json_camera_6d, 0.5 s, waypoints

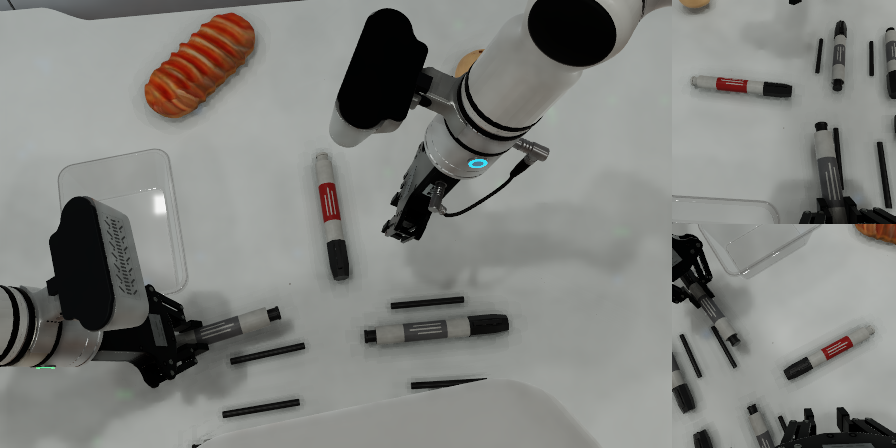R 58 -9 705, -25 36 90, 30 -85 43, 25. L -138 109 731, 48 17 86, 31 88 -35, 18. Camera 774, 0 -37 -93
{"right": {"position": [0.058, -0.009, 0.705], "rotation": [-0.919, -0.380, -0.106, 0.303, -0.851, 0.428], "gripper": 0.025}, "left": {"position": [-0.138, 0.109, 0.731], "rotation": [0.819, -0.439, -0.370, 0.313, 0.882, -0.353], "gripper": 0.018}}

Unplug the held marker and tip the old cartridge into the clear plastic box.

{"right": {"position": [-0.009, 0.057, 0.717], "rotation": [-0.907, 0.167, -0.387, -0.312, -0.884, 0.350], "gripper": 0.025}, "left": {"position": [-0.138, 0.109, 0.731], "rotation": [0.818, -0.438, -0.371, 0.312, 0.882, -0.353], "gripper": 0.000}}
